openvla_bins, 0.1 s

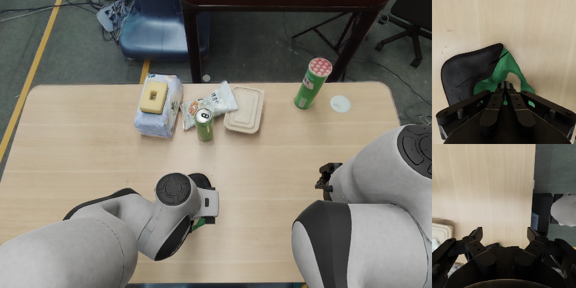R 223 134 581, 2 39 92, -2 92 -39, 85. L -77 213 851, 2 38 92, -1 92 -38, 1. Camera 902, -1 -40 -92

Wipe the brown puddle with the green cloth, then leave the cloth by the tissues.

128 128 128 128 128 128 255 120 121 131 128 128 128 1
